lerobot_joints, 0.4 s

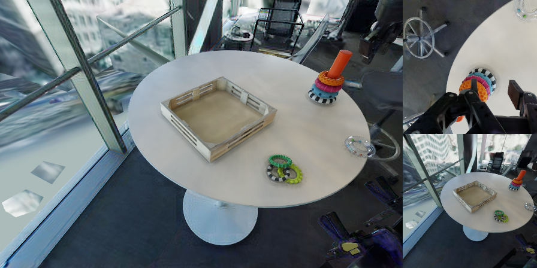R joints -7 -1 0 -129 -29 128 15, 517 -141 249, 1 -39 -92, 5 92 -39, 46. Camera 290 524 479, 60 -34 -73, -48 -88 1
{"j1.pos": -6.9, "j2.pos": -1.2, "j3.pos": -0.2, "j4.pos": -129.1, "j5.pos": -28.7, "j6.pos": 128.2, "j7.pos": 14.7, "grip.pos": 52}

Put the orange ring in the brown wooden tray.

{"j1.pos": -2.8, "j2.pos": 10.8, "j3.pos": 1.7, "j4.pos": -118.9, "j5.pos": -43.8, "j6.pos": 124.2, "j7.pos": 24.7, "grip.pos": 43}
